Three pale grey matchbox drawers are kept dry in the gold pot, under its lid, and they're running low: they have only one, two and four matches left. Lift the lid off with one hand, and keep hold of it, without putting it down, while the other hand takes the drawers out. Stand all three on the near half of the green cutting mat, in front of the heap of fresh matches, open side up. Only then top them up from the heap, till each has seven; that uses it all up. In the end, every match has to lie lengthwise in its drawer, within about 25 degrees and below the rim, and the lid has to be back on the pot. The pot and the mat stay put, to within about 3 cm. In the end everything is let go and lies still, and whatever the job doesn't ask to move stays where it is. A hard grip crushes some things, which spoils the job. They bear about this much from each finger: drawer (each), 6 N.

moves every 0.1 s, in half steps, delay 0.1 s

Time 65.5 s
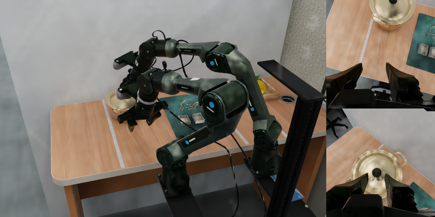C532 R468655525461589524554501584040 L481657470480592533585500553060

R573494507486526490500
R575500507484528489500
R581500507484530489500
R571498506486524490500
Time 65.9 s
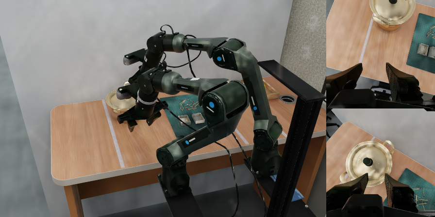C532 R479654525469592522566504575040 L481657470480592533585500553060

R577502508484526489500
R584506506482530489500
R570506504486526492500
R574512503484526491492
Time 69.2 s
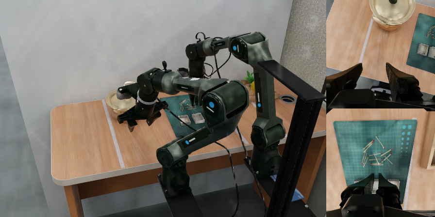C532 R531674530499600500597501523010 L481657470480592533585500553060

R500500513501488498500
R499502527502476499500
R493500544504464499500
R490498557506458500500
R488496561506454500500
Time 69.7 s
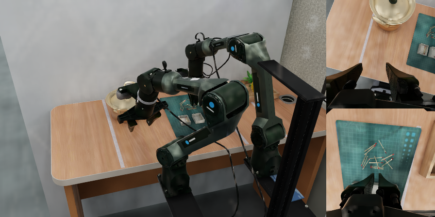C532 R530675533499600500593501536010 L481657470480592533585500553060

R491496560506452500500
R493496558507452498500
R494496557507456498500
R497494541504468499500
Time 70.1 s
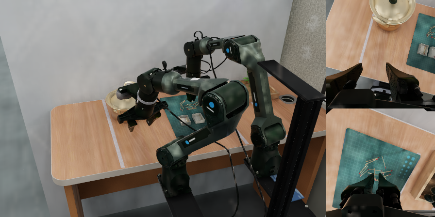C532 R528676543498600502581501558010 L481657470480592533585500553060

R496494534504470499500
R497494532504472499500
R495494530504472499500
R496494522502482499500
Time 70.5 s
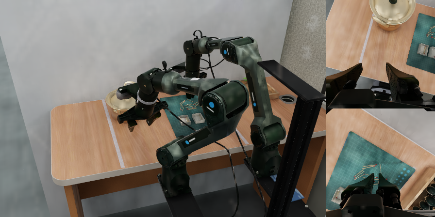C532 R527676548497600503570500571010 L481657470480592533585500553060

R498498514501488498500
R499504512501492498500
R499508512499494498500
R499508512
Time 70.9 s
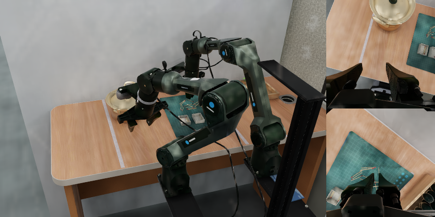C532 R527678550498600502565500576010 L481657470480592533585500553060

R499506512499496498500
R499500510
R500496508
R500492506
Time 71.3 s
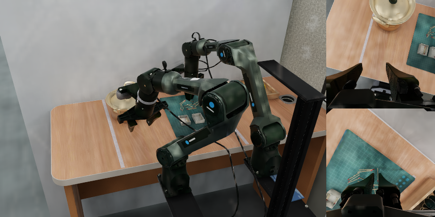C532 R527680551499600501564501577010 L481657470480592533585500553060

R498490506
R498492506
R498492506
R499494504
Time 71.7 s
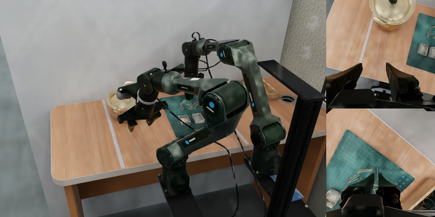C532 R527680551498600501564500577010 L481657470480592533585500553060

R501496502
hold
hold
R504516499498498499500
R507532498497496497500
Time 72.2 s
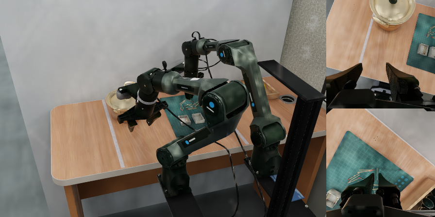C532 R527679551498600501563500577010 L481657470480592533585500553060

R505530497
R504522495
R502512499
R502510499
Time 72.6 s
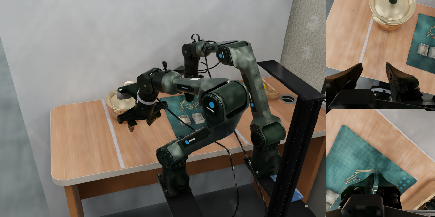C532 R528682551500600499562501578010 L481657470480592533585500553060

R502508499500500500491
R501510498500500500491
R501508496
R501508496
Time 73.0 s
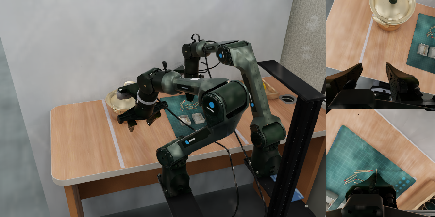C532 R528682551500600499562501578000 L481657470480592533585500553060

R501508498
R498488501503500503500
R494468505507500504500
R492458498508502507500
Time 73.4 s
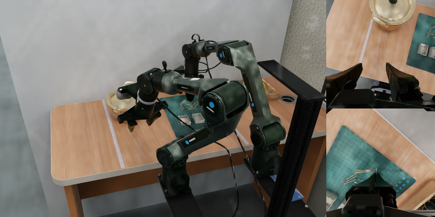C532 R528682551500600500562500578000 L481657470480592533585500553060

R488448490510504507500
R482454470508518507500
R479466450506530508500
R476478433502538507500
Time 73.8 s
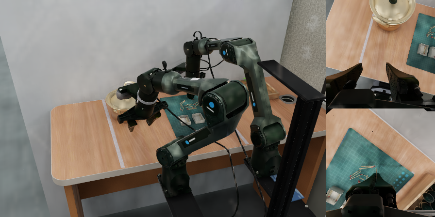C532 R528678548498600503566499575000 L481657470480592533585500553060

R474482424500542506500
R480482448502532507500
R478482446502532507500
R477480437502536507500
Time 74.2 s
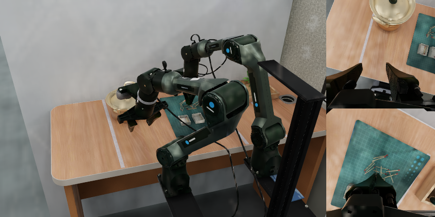C532 R526677536498600502579500561000 L481657470480592533585500553060

R480482453502530507500
R478482446502532507500
R477482441502534507500
R481484451500532506500
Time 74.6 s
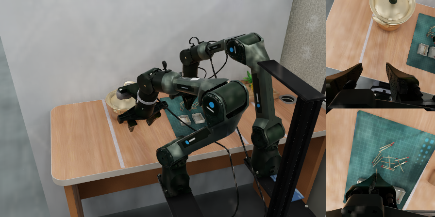C532 R524677526498600502588501548000 L481657470480592533585500553060

R480484455500528506500
R481484459502524507500
R482484461502524507500
R482484468500522506500
